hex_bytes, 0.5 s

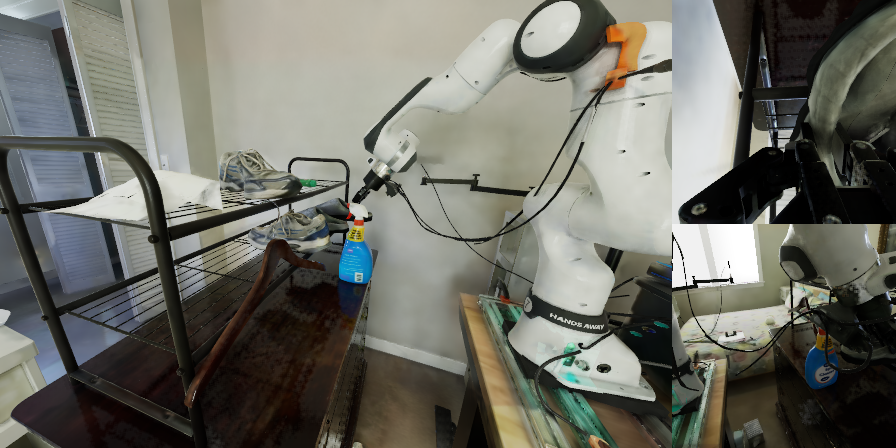R 75 182 899, -55 81 21, -36 0 -93, 18. Camera 405, 1 28 96, 100 -4 0

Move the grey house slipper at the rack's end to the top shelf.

8037FD805800800800FFF
